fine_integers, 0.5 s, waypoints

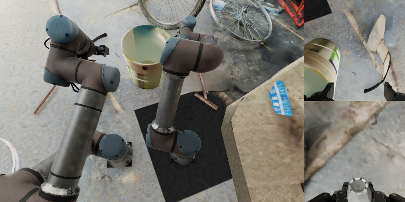R 713 -200 47, 6 23 -97, -97 26 0, 36. L 369 240 441, 49 0 -87, 1 100 0, 87. Camera -186 14 1043, 45 -3 -89, -5 -100 1
71263,-20000,4687,-17924,23318,2173,3606,36884,24017,44065,176,26281,-15,8727

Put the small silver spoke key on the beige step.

64386,-36664,8687,-14780,25249,1785,0,36884,24018,44069,176,26281,-16,8730
